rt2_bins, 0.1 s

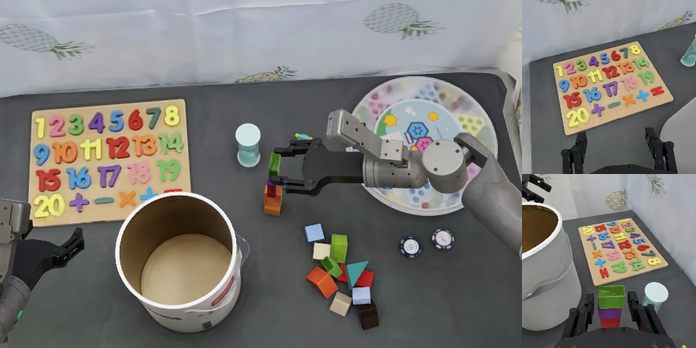R 535 -30 196, 25 91 -34, 96 -27 1, 41. L 463 329 195, 77 -21 -61, -26 -96 0, 72. Camera 135 41 1149, 38 -4 -92, -10 -100 0

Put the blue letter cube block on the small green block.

0 127 125 130 128 128 128 82 128 128 128 128 128 128 0
